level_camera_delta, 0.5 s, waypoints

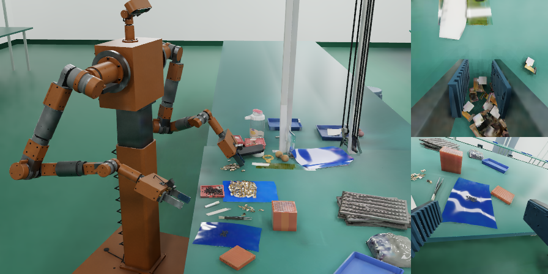R -80 759 1413, 88 36 -30, -21 -28 -94, 88. L 172 854 1986, 57 82 -9, -15 0 -99, 22. Camera 875, 0 34 94, 100 0 0

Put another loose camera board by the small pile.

L500504500499499500496
